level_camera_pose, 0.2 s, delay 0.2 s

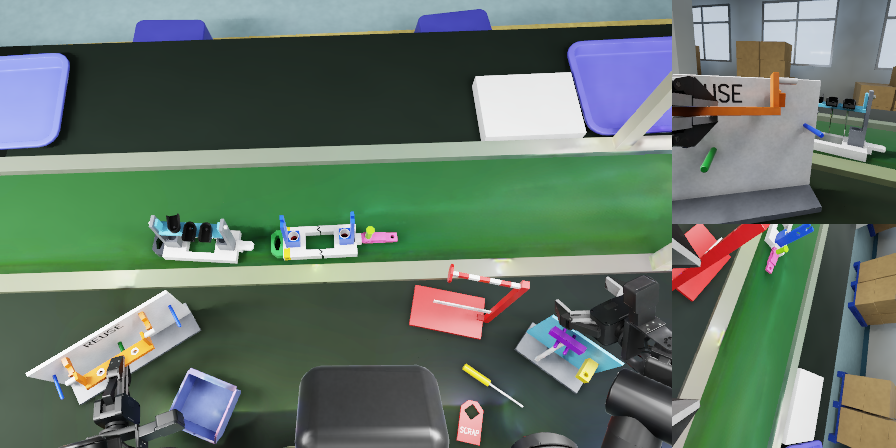R 452 1000 274, -33 57 75, 92 1 39, 107. L -462 1098 144, -21 25 94, 14 96 -22, 8. Camera 1252, -2 92 38, 100 2 0
R613750319467557575592501539107 L385775286479525594514596478008

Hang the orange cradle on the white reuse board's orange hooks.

L384775285479524595514597479000
